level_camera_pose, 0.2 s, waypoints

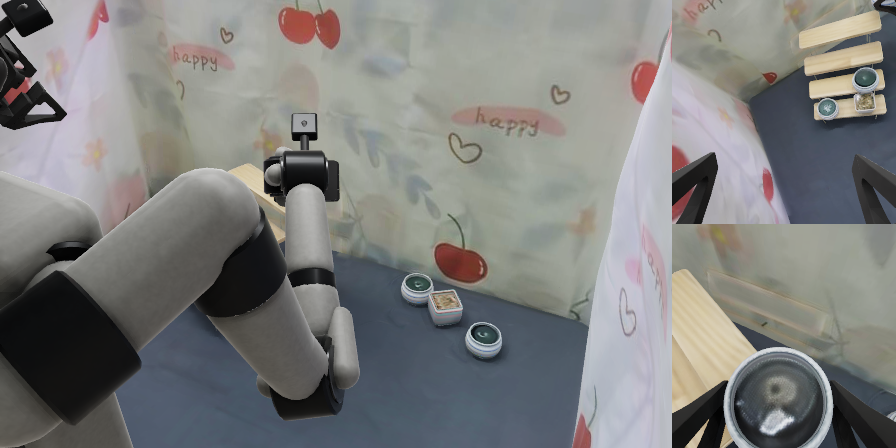R -50 558 900, -1 58 82, 100 -1 2, 63. L -400 326 762, 34 65 68, 61 39 -69, 89. Camera 818, 0 58 81, 100 0 0
R487640475499558582600499502063 L400581441534565568561539431089

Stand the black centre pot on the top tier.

R474636488503557582600500496022 L400581441534565568561539431090
